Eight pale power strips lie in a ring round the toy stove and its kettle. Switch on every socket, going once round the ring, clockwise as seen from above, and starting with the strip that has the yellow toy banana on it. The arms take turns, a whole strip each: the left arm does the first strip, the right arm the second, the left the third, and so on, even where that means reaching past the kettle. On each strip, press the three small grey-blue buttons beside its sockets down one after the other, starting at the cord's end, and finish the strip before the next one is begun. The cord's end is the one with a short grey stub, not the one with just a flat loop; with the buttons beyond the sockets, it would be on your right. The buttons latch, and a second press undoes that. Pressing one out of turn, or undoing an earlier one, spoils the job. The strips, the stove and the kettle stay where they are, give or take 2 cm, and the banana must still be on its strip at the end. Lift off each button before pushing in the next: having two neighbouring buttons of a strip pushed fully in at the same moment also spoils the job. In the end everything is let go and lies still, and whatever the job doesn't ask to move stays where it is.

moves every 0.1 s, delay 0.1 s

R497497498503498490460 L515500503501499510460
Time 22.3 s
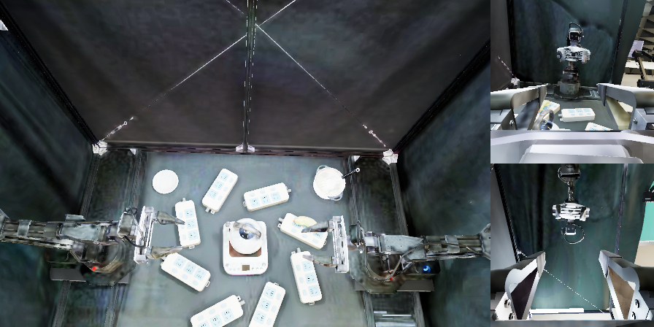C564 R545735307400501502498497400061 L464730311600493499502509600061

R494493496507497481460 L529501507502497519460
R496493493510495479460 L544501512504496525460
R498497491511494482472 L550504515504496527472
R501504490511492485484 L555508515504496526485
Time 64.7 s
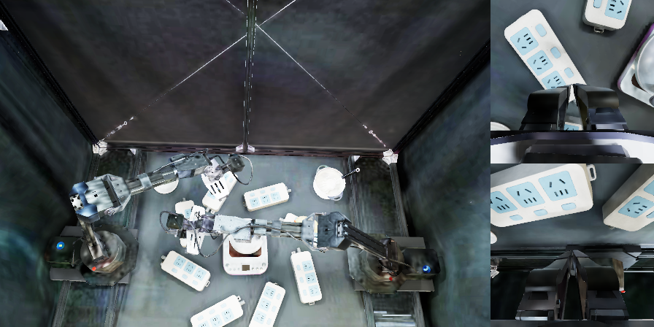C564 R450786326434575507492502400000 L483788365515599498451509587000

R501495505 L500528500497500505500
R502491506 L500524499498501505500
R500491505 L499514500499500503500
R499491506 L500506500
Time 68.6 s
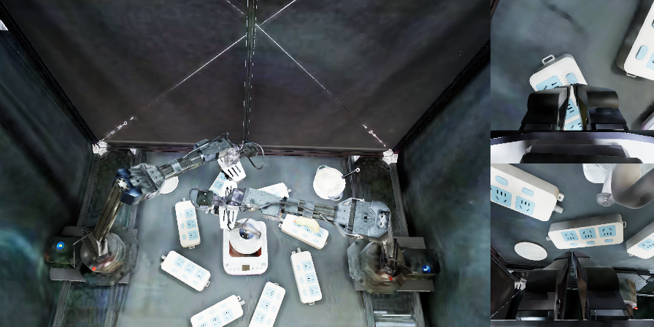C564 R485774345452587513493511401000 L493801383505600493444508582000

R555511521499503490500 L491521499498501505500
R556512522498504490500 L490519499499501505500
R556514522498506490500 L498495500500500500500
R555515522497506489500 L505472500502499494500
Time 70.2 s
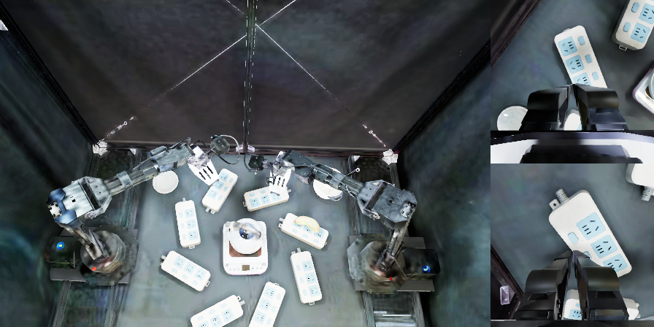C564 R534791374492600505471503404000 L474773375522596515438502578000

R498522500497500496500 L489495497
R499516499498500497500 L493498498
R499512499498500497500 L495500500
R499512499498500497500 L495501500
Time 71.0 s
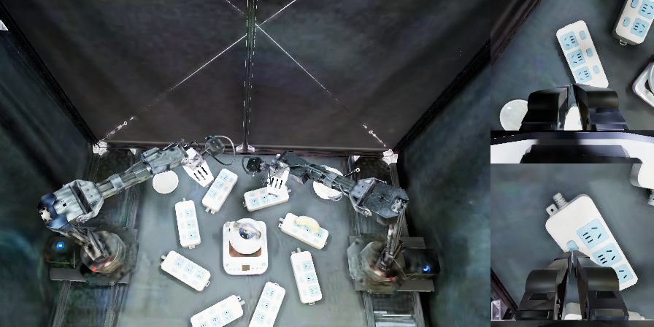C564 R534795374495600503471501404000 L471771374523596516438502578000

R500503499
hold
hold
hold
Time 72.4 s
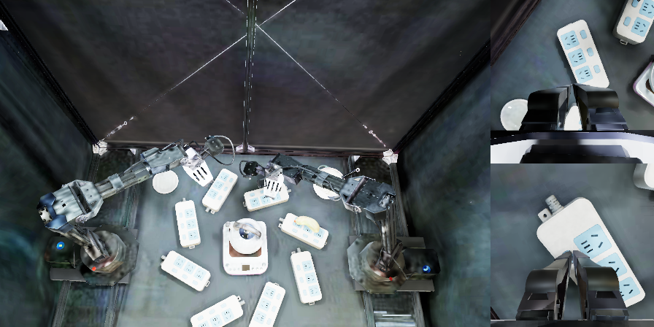C564 R533802373500600499471499404000 L471771374523596516438502578000

R459480486501491501500
R465498487500492499500
R481514495499496499500
R500522501498500497500
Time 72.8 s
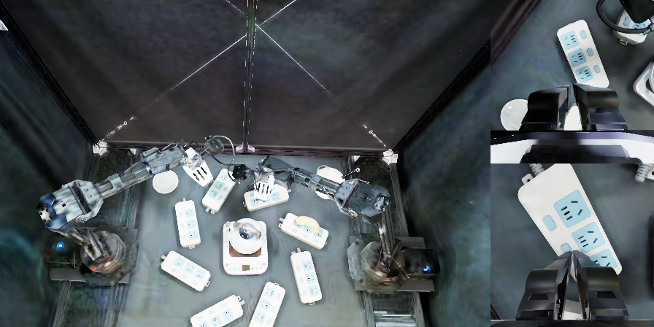C564 R522799369499600499479499402000 L471771374523596516438502578000

R509525502497501496500
R510520500497501496500
R511518499497501496500
R506496503501501500500
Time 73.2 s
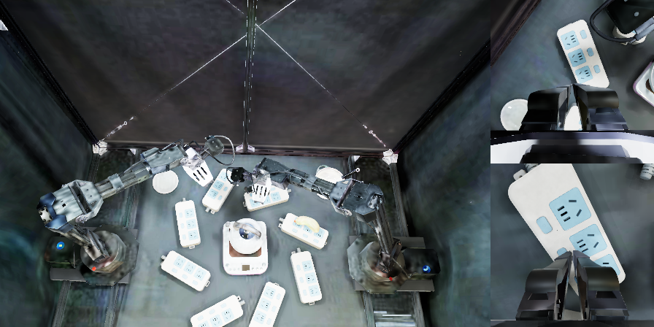C564 R523803369501600498479498402000 L471771374523596516438502578000

R499473507504500505500
R481474498503497503500
R464478488501493501500
R468495490500493500500
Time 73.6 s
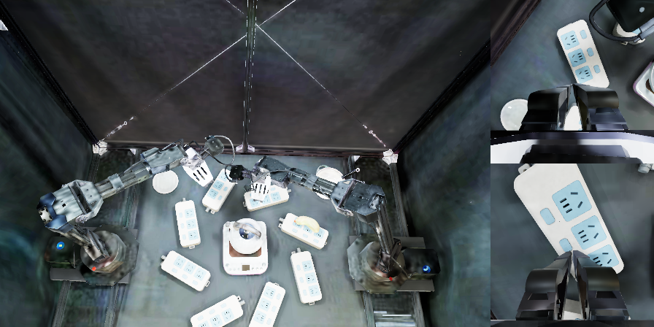C564 R518797369499600500481500402000 L471771374523596516438502578000

R481513495499496499500
R499522501498499497500
R508525502497501496500
R510520501498501496500
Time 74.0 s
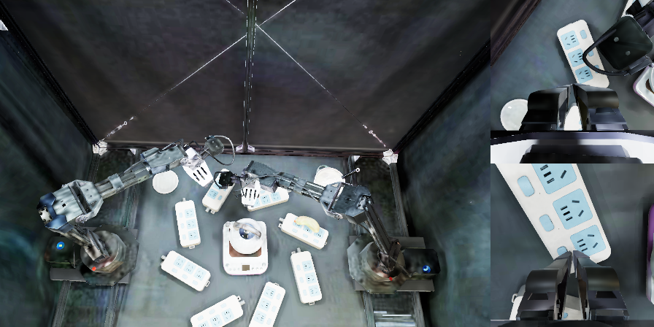C564 R513803366502600498485498401000 L471771374523596516438502578000

R510518501498501496500
R505495503501500501500
R498471507504500506500
R502454505505501508500
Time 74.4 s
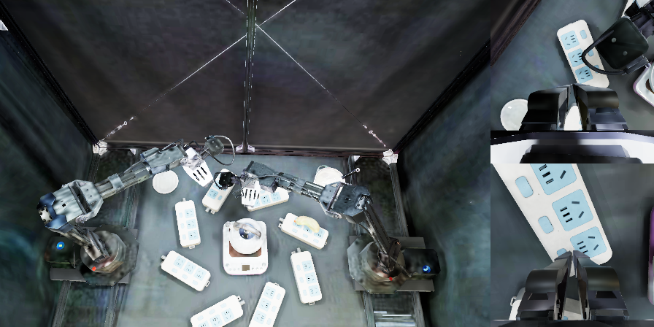C564 R513802366501600498485498401000 L471771374523596516438502578000

R507439503506501510500
R514446499505501507540 L500501500500500500540
R519460496503501504540 L500501500500500500540
R521472494501501502540 L499500500500500500540
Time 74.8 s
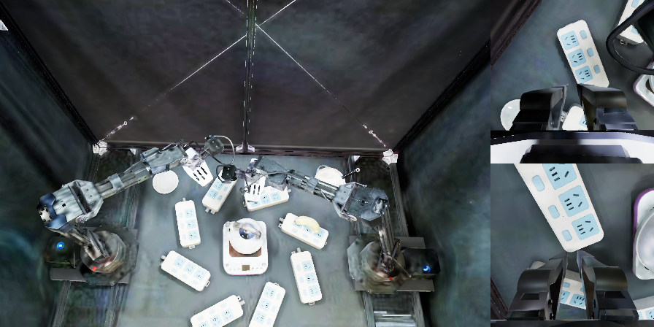C564 R515785365492600504485502401030 L471771374523596516438502578030

R521476493501501501531 L499500500500500500531
R521480493500501500518 L499500500500500500518
R519481493500501501507 L499500499500500500507
R518484494 L499500499
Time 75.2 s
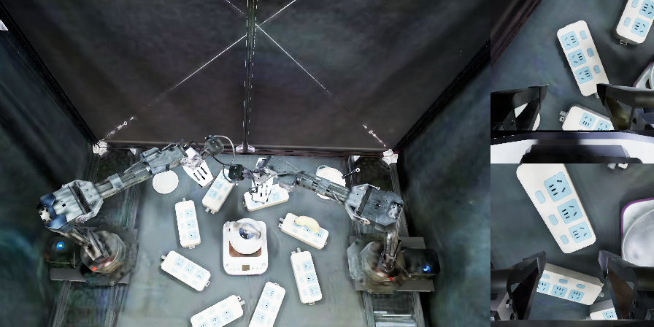C564 R520779362491600504485502401060 L471771374523596516438502578060

R517485495 L499501500
R515488496
R513490497
R510492499
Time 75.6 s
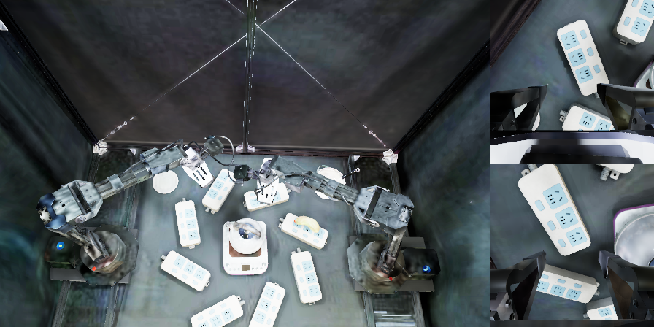C564 R523776360491600504485502401060 L471772374523596516438502578060

R508495500
R507497501
R506497500
R505496502
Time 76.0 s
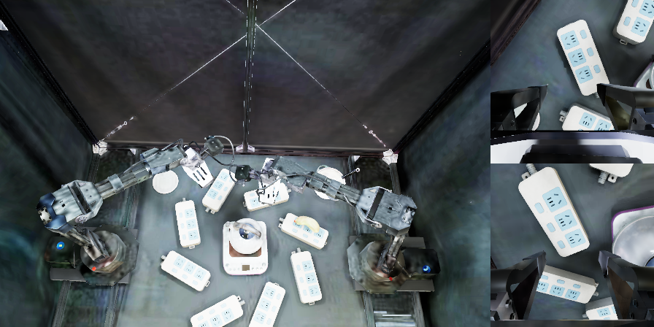C564 R524775360491600504485502401060 L471772374523596516438502578060

R506497501
R505497501
R502499500
hold
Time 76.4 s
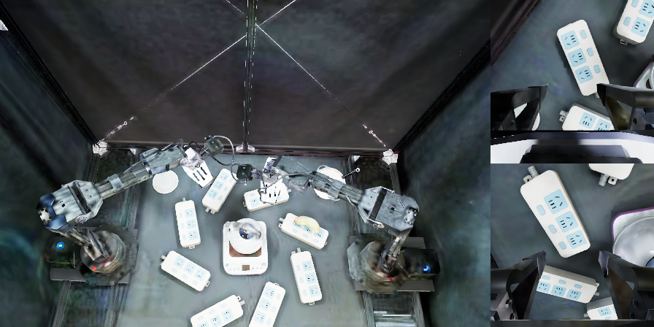C564 R525774360491599504484502401060 L471772374523596516438502578060

hold
hold
hold
hold
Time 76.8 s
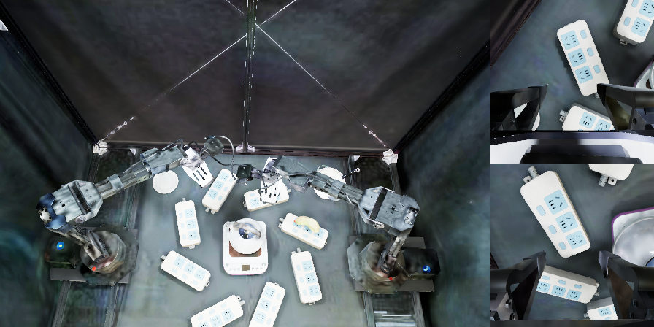C564 R525774360491599504484502401060 L471772374523596516438502578060

hold
hold
hold
hold
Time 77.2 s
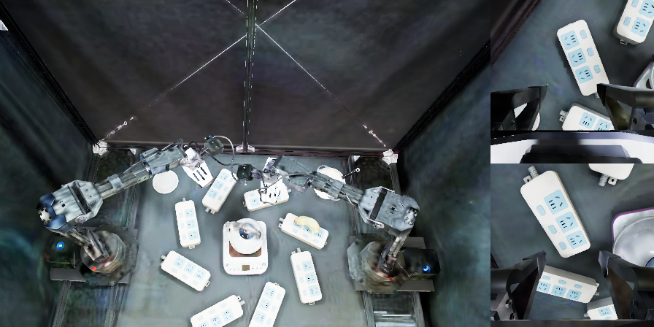C564 R525774360491599504484502401060 L471772374523596516438502578060

hold
hold
hold
hold
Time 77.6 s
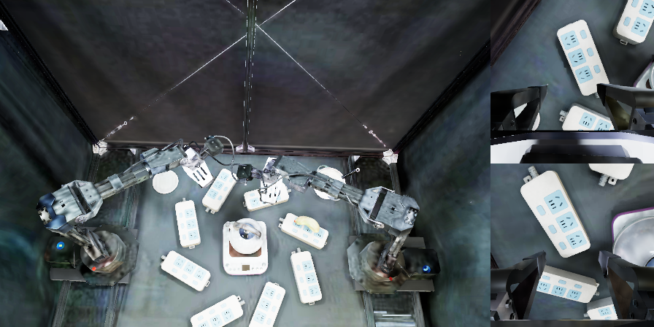C564 R525774360491599504484502401060 L471771374523596516438502578060

done
